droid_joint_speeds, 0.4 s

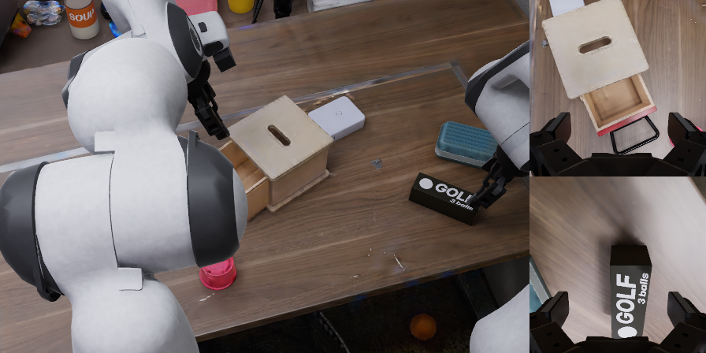R joints -2 4 -20 -153 54 156 18, 399 -393 83, 24 24 -94, -71 70 0, 85. L joints 7 8 -21 -118 -22 128 45, 559 57 254, 0 -34 -94, -100 0 0, 85. Camera -278 229 1212, 58 -18 -80, -29 -96 0

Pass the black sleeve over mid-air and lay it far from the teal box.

[0.00, 0.00, -0.01, 0.00, -0.01, 0.00, 0.00, 0.00, 0.00, 0.00, 0.00, 0.00, 0.00, 0.00, 0.00, 0.00]
